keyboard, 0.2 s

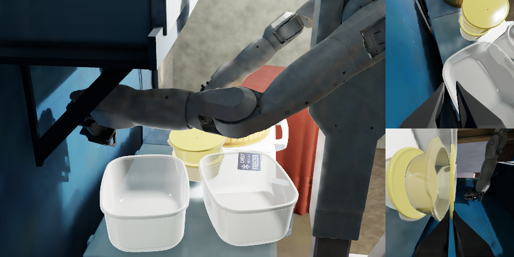R 11 748 1636, -26 15 -95, -5 -99 -15, 6. L -254 672 1313, 22 82 53, 91 2 -42, 24. Camera 916, 0 43 90, 100 0 0

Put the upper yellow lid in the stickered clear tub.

R> d2 r29 s5 x6
